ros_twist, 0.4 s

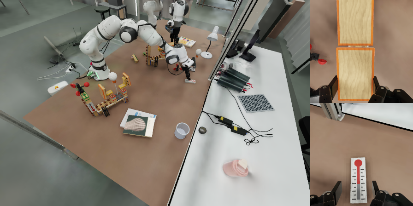R 783 -170 59, 47 19 -87, 37 -93 0, 60. L 486 68 202, -1 -1 -100, -77 64 0, 64. Camera 865 -1173 860, -23 55 -80, 89 46 6

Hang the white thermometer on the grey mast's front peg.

right_twist: {linear: {x: 0.000, y: 0.000, z: 0.000}, angular: {x: 0.00, y: 0.00, z: 0.00}}
right_gripper: {position: 0.059}
left_twist: {linear: {x: -0.001, y: -0.002, z: -0.007}, angular: {x: 0.00, y: 0.00, z: 0.00}}
left_gripper: {position: 0.023}
